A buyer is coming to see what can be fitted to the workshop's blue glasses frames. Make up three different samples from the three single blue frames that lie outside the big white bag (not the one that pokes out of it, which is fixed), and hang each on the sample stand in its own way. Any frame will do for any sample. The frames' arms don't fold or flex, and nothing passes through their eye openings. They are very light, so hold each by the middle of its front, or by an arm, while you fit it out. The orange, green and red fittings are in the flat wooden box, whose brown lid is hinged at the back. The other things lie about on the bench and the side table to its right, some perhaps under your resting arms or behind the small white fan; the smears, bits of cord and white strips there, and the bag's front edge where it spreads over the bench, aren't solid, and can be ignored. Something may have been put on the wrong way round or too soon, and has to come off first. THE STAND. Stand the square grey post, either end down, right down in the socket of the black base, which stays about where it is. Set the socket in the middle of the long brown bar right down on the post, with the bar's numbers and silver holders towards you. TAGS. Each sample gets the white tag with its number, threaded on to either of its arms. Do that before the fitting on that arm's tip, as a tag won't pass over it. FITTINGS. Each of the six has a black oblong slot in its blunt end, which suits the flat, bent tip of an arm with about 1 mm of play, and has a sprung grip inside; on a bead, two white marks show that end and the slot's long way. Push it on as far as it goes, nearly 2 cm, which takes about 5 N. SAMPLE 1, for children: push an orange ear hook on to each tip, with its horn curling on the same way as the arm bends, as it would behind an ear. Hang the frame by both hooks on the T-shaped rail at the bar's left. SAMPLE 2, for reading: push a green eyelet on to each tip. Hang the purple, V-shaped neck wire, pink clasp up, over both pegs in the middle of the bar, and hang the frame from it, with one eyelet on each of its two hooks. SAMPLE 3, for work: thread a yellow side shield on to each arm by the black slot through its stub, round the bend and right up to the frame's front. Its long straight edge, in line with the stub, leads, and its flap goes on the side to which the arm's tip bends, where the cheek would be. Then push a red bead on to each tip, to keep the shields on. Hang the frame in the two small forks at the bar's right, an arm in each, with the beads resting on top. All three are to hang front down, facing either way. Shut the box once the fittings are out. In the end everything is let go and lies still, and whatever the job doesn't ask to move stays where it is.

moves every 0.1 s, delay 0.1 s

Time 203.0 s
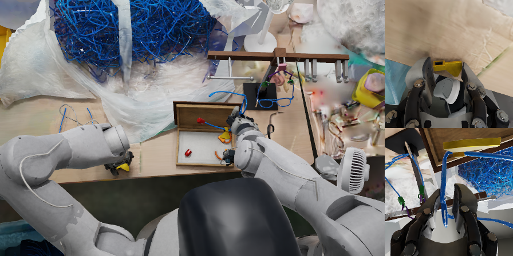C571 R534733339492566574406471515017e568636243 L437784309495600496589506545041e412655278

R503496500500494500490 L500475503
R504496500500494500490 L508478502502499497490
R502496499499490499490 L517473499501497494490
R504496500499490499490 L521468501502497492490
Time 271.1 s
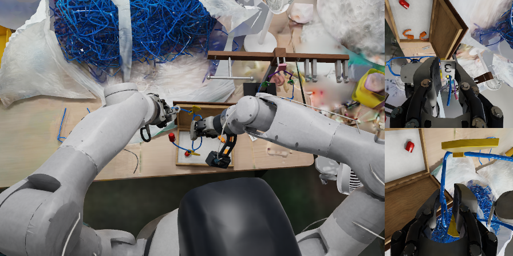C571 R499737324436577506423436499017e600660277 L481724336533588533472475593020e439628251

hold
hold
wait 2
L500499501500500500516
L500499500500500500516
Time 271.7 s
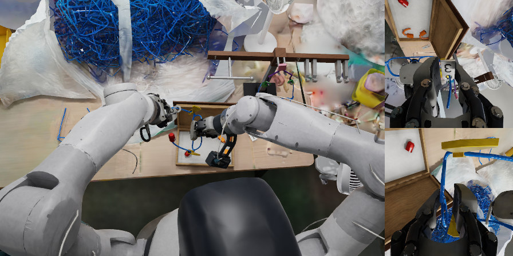C571 R499737324436577506423436499017e600660277 L482725337534588533472476593021e438629251

L495487495500500500513
L490475491
L492479490499497501500
L496490489497494502500
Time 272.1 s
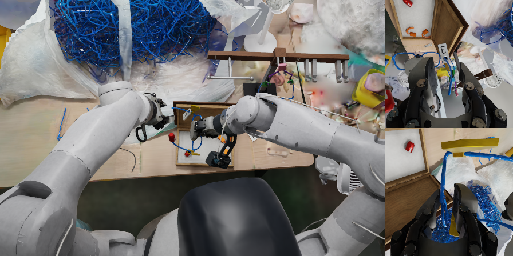C571 R499737324436577506423436499017e600660277 L480721334534589532472477593034e437628248

R512508502506503505490 L503512489495493504500
R524515504511505509490 L508527492494491505500
R521514500506504505490 L506523494495495504500
R518512500506504506490 L506524493495495504500e513502513
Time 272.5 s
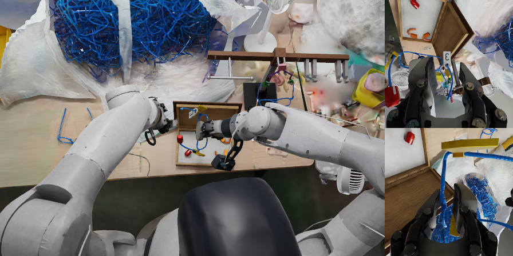C571 R503740325431571515428431495017e607663275 L481723331527591530462481590034e444627246

R523513504510506510490 L509529493493491504500
R519513500505505506490 L507523493494496503500
R516512498504504507490 L506523495495496504500
R519509502509506511490 L509529495494491504500
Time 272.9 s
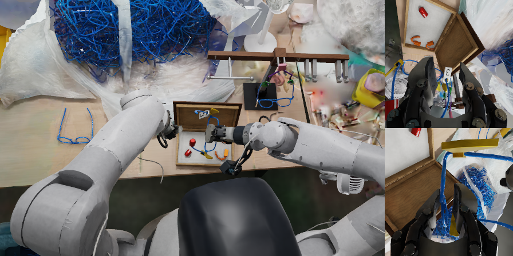C571 R510745326426563525434425493017e616668271 L484733328521595525455487589034e449628252

R517511499504505507490 L507522493495495503500
R514509497503504508490 L506522494495495503500
R516505501507506512490 L509529494494491504500
R513508499503505508490 L507523494495495504500
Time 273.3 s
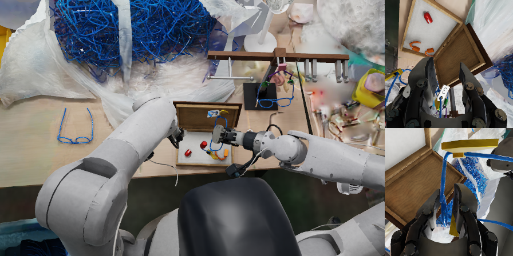C571 R517746327420547538446417487017e626677267 L487743327514597519444491583034e457630259

R512505498503505508490 L507522494495496504500e510509517
R515500501506507512490 L509528495494492504500e512513523
R512504499502505508490 L508523494495495502500
R510502500502505508490 L507521495496496502500
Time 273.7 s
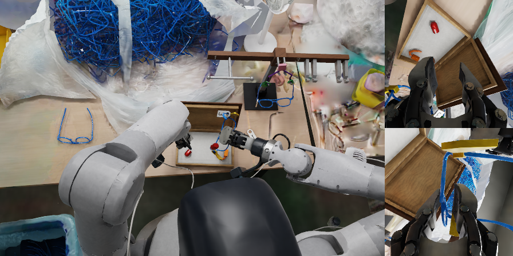C571 R522747327418533546456412485017e632685263 L490752325508599513438494578034e462634266

R510496502504505510490 L507522495496493503500
R511500500502505509490 L507523493495494503500
R507500500501503505490 L505513497497498502500
R506499501501503504490 L504510498498498502500e497507512
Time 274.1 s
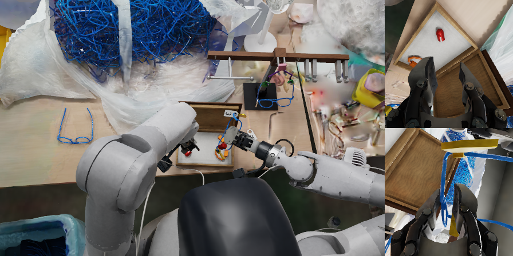C571 R526746327418521553466407484017e635691259 L492761322504600507431497573034e467638272

R506497503502503505490 L504511498498497502500e496508513
R505498502501503505490 L506511496497497500500
R505499503501502503490 L504509497497497500500
R505499502501502503490 L502507498
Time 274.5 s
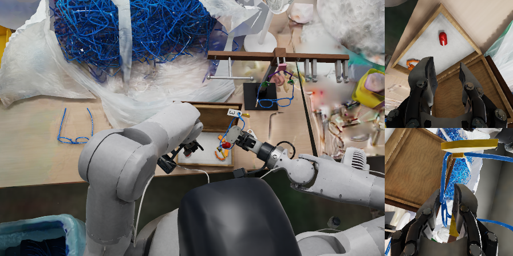C571 R528745328418515556471406483017e636693258 L494765322502600505429498570034e466641276

R505500502501502502490 L502506498499499501500
R504500502500502502490 L502506498499499502500
R503499502500502503490 L503506498499499501500e496506509
R504499502501502503490 L503506499499498501500e493506510
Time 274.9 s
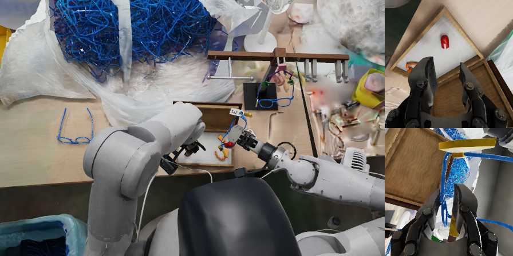C571 R529744329419511558475405483017e637695257 L494768321500600503427498568034e467643278

R503499502 L503504498
R502500502 L502502499
hold
hold
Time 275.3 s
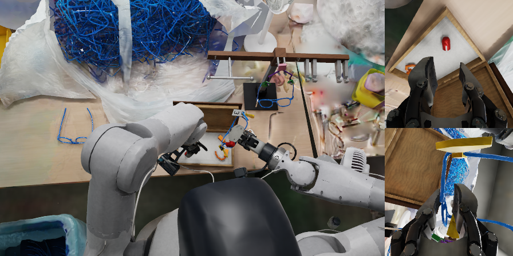C571 R530744329420509559476404483017e637695257 L495769321499600502426498567034e466644280

hold
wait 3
L501513499499500500495
L502523499499499500495
L500526497
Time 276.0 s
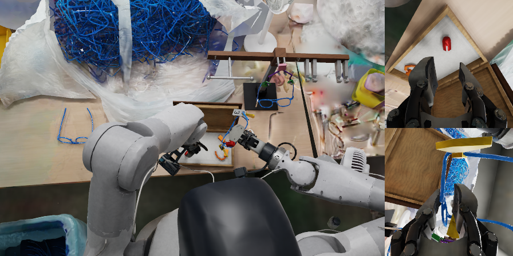C571 R530744329420509559476404483017e637696257 L496771321500600502426499567033e466645281

L500521498e497515515
L499515499e493512513
L502512498
L501510499
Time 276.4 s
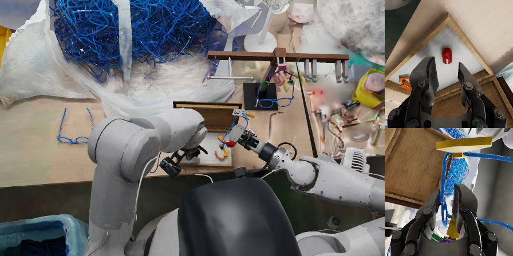C571 R530744329420509559476404483017e637696257 L495780320499600501425499566030e466651287

L500509500
L499508500
L499507500
L499506500e494506506
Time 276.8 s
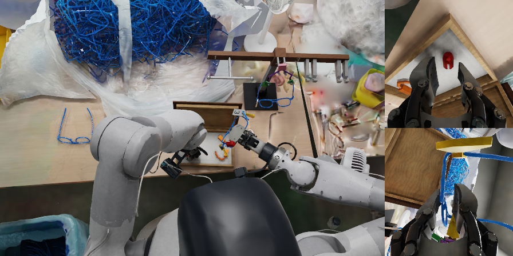C571 R530744329420509559476404483017e637696257 L496783320500600501425499566030e466654289

L499506500e493506507
L501506499
L501503499
hold
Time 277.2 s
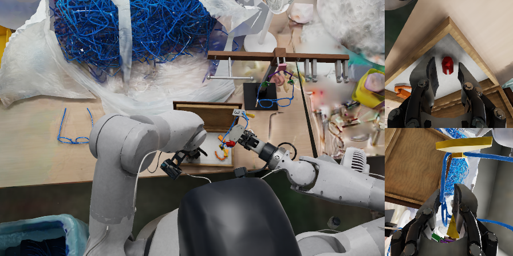C571 R530744329420509559476404483017e637696257 L496785320499600501425499566030e465656291

hold
hold
L500500500499500500469
L500500500499500500469
L500500500500500499483
